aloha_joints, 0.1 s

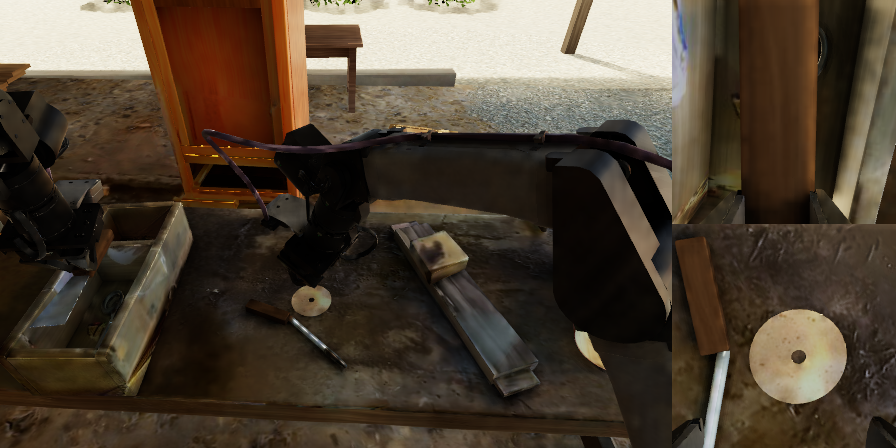R joints 44 124 106 -48 0 -12, 369 54 114, 29 28 -92, 82 -56 9, 59. L joints 9 89 75 -62 -3 2, 323 367 166, 23 8 -97, 13 -99 -5, 22. Camera -83 13 558, 78 0 -62, 0 -100 0
[0.154, 1.553, 1.311, -1.078, -0.047, 0.027, 0.25, 0.777, 2.171, 1.850, -0.835, 0.006, -0.213, 0.65]

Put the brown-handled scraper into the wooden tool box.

[0.173, 1.533, 1.292, -0.997, 0.000, 0.160, 0.00, 0.838, 2.430, 2.211, -1.018, -0.053, -0.335, 0.64]
